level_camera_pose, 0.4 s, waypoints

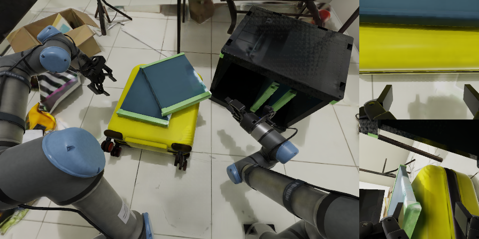R 228 602 371, -50 24 83, 36 93 -5, 66. L -346 640 483, 41 91 -8, -19 0 -98, 88. Camera 855, 0 90 43, 100 -1 0
R557651343450524583536593495066 L413660371541591492481500402088

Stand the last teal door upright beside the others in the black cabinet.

R543653343432500573500600500066
